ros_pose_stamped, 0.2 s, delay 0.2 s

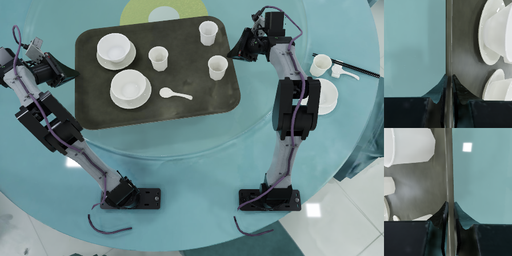R 497 -111 88, 48 62 -62, 5 -73 -68, 7. L 410 436 105, 67 -45 -59, 13 -71 69, 6. Camera -124 -4 1003, 35 3 -94, 1 -100 -3
right_pose: {position: {x: 0.4968, y: -0.1109, z: 0.0884}, orientation: {x: -0.899, y: 0.069, z: -0.240, w: 0.361}}
right_gripper: {position: 0.0072}
left_pose: {position: {x: 0.4104, y: 0.4360, z: 0.1052}, orientation: {x: 0.870, y: 0.194, z: 0.314, w: 0.328}}
left_gripper: {position: 0.0058}

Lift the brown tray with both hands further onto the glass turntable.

right_pose: {position: {x: 0.5273, y: -0.1233, z: 0.1189}, orientation: {x: -0.877, y: 0.052, z: -0.279, w: 0.387}}
right_gripper: {position: 0.0000}
left_pose: {position: {x: 0.4525, y: 0.4233, z: 0.1182}, orientation: {x: 0.857, y: 0.173, z: 0.350, w: 0.337}}
left_gripper: {position: 0.0000}
